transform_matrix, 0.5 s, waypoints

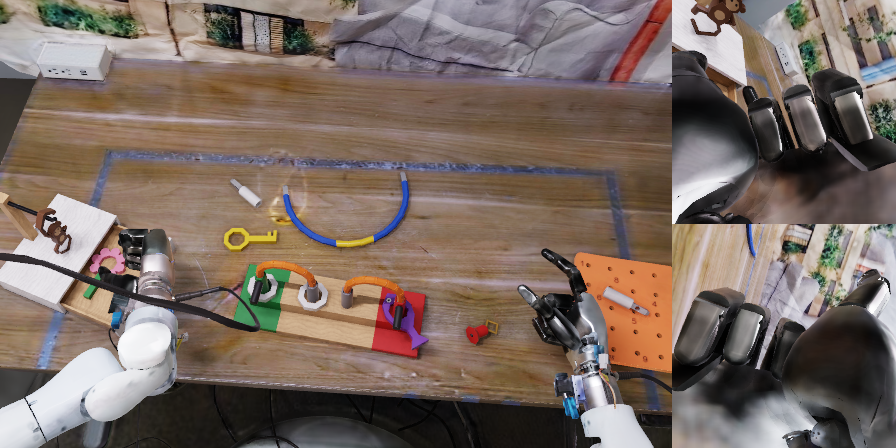R 477 -303 168, 56 80 22, -80 46 38, 94, tips -13 -112 245, -14 -225 244, 9 -146 145, 33 -145 138, 48 -147 128. L 496 391 108, 32 92 -24, 94 -33 -1, 46, tips -40 142 233, -39 198 233, -13 155 133, 7 158 128, 24 168 121. Camera -8 -32 1105, 51 4 -86, 8 -100 0
right matrix: -0.208 -0.802 0.559 0.477 0.390 0.456 0.800 -0.303 -0.897 0.384 0.218 0.168; gripper: 0.094; thumb: -0.013 -0.112 0.245; index: -0.014 -0.225 0.244; middle: 0.009 -0.146 0.145; ring: 0.033 -0.145 0.138; little: 0.048 -0.147 0.128
left matrix: 0.085 0.942 0.324 0.496 0.221 -0.335 0.916 0.391 0.972 -0.006 -0.236 0.108; gripper: 0.046; thumb: -0.040 0.142 0.233; index: -0.039 0.198 0.233; middle: -0.013 0.155 0.133; ring: 0.007 0.158 0.128; little: 0.024 0.168 0.121

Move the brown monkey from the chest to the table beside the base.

right matrix: -0.207 -0.803 0.559 0.477 0.391 0.455 0.800 -0.303 -0.897 0.384 0.220 0.168
left matrix: 0.032 0.939 0.342 0.512 0.053 -0.343 0.938 0.441 0.998 -0.011 -0.061 0.118; gripper: 0.049; index: -0.039 0.197 0.233
